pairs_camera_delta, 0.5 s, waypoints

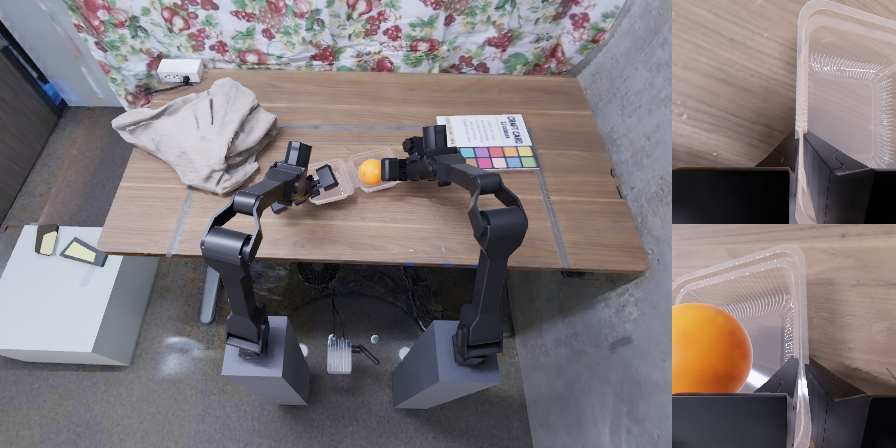R 176 -151 1107, -43 -8 90, 90 -6 43, 0. L -76 -88 1073, 17 0 99, 90 -41 -15, 1. Camera 939, -1 -49 -87

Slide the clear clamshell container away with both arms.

R: position x=-14 y=-90 z=+51 rotation rx=+0.2 ry=+0.1 rz=+0.0 grip=-1 | L: position x=-14 y=-90 z=+50 rotation rx=+0.4 ry=-0.7 rz=+0.3 grip=-1
